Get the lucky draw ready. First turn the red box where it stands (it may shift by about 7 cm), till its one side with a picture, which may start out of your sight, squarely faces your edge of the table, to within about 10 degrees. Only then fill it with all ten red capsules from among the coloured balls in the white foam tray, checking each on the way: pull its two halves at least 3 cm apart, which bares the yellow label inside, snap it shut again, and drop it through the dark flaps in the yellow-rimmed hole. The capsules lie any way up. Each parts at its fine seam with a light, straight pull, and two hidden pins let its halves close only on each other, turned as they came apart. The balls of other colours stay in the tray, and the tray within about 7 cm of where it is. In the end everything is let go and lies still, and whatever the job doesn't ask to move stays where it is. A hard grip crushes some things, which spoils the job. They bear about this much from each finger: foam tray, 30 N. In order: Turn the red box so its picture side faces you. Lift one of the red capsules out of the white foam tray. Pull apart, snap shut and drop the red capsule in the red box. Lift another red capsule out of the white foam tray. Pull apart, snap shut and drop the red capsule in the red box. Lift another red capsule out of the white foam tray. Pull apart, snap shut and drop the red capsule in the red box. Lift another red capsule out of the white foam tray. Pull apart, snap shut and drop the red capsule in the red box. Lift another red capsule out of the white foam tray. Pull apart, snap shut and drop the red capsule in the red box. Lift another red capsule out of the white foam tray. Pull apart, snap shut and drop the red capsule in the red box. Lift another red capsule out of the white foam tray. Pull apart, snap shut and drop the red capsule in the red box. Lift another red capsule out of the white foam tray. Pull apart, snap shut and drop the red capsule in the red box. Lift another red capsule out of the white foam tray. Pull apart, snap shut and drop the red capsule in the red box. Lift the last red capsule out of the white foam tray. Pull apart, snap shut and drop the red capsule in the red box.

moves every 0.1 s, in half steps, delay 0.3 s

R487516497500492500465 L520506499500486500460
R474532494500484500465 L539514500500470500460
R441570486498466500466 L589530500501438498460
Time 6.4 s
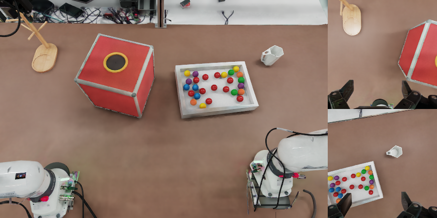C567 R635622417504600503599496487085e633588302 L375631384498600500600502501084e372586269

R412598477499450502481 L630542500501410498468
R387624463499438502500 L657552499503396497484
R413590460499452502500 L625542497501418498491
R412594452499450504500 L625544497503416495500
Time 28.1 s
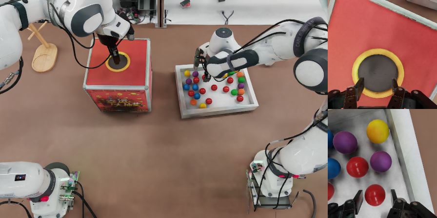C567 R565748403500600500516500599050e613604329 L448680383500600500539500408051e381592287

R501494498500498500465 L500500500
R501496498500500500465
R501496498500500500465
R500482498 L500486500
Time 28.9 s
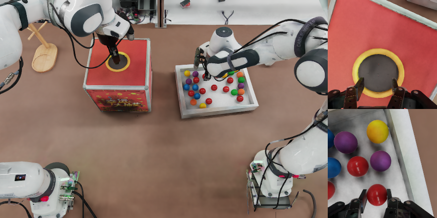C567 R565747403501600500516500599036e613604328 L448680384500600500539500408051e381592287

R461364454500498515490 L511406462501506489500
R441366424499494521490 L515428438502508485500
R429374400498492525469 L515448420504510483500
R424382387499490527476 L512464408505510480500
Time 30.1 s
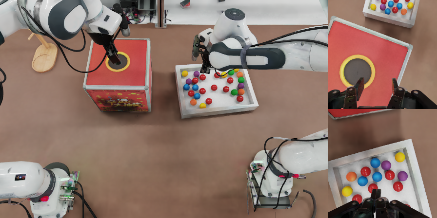C567 R551709387490599501514500599001e620588300 L455659369517598503535497406051e382586265

R484510508 L513502511
R486510510 L511502512
R486508512 L509502510
R488506511 L504500507
R492502508
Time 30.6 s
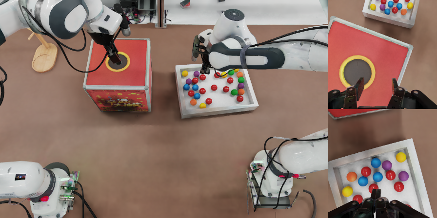C567 R550710387489599500514501599001e619589301 L456659369518598503535496406051e382586266

R495500503 L495498497
L493498496
R501496498 L492500494
R501496498 L493500496
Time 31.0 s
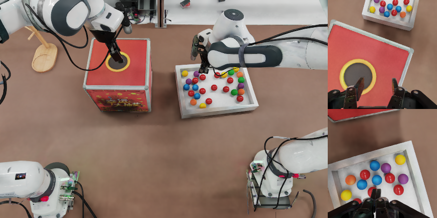C567 R549711389487599500515502599001e619589303 L458660371520598501534494406051e382586269

R503498497 L493500496
R503498497 L493498498
R503498497 L495498497
R503498497 L495498497
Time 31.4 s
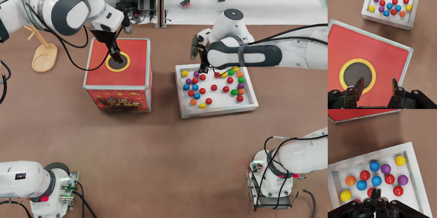C567 R548711389487599500514502599001e619589303 L457660371519598501534494406051e382586269

R503498497 L497498497
R503498497 L497498497
R517506496501500498540 L497498497
R530514495501500496540 L497498497
R564536490500500494540
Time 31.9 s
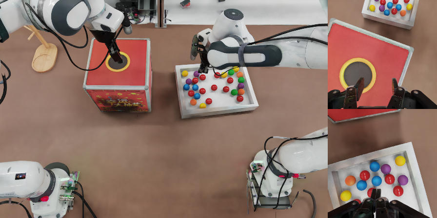C567 R548711389487599500514502599001e619589303 L457660371518598501534495406051e382586269

R594556487500502492537
R620572484500502492524 L498504499
R635578480501502489511 L498504499
R639578479501502489500 L498504500
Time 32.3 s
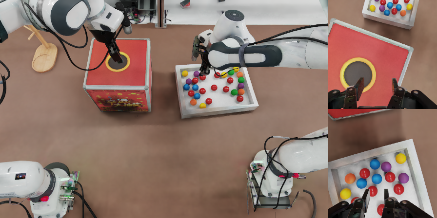C567 R552714388488599499514503599033e619589303 L457659370518598501534495406051e382586268

R639576477503500487500
R632572477503500487500
R628570478503500487500
R603556482501498489500
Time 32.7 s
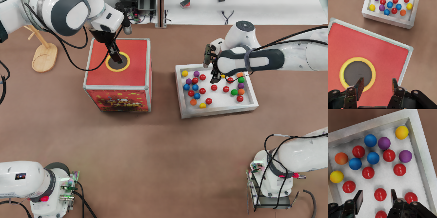C567 R569726387491600497516504599050e622589305 L457659370518598501534495406051e382586268

R581546486502498491500
R548530492502498493500
R526520496503496495500
R514514498
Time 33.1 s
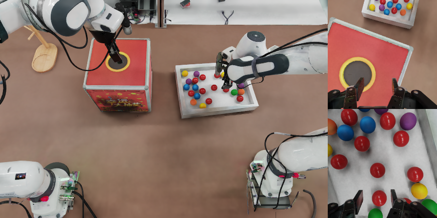C567 R586735384495600498517503598050e624589306 L457660370518598501534495406051e382586268

R510510499
R510510499
R510510499
R510510498
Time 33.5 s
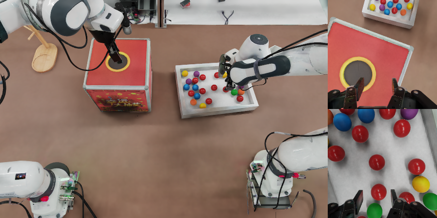C567 R590737383496600498517503598050e624589306 L457659370518598501535495406051e382586268

R506508499
R502506500
hold
hold
